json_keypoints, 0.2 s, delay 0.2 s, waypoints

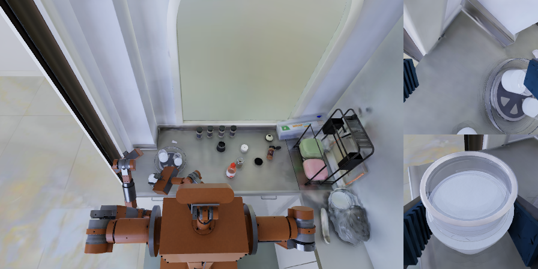R 374 276 76, 31 75 -59, 93 -38 0, 51. L 467 385 167, 56 -1 -83, 51 -79 35, 88. Camera -171 28 1332, 57 -3 -82, -2 -100 3
{"right": {"points": [337.0, 186.5, 146.8, 340.7, 289.6, 75.9, 406.6, 262.7, 76.0]}, "left": {"points": [400.3, 386.3, 266.3, 494.4, 342.7, 185.2, 439.8, 428.1, 147.9]}}

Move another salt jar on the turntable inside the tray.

{"right": {"points": [337.7, 186.9, 163.2, 360.2, 282.8, 92.9, 388.5, 271.2, 92.9]}, "left": {"points": [400.5, 386.0, 266.4, 494.6, 342.6, 185.2, 439.9, 428.0, 148.1]}}
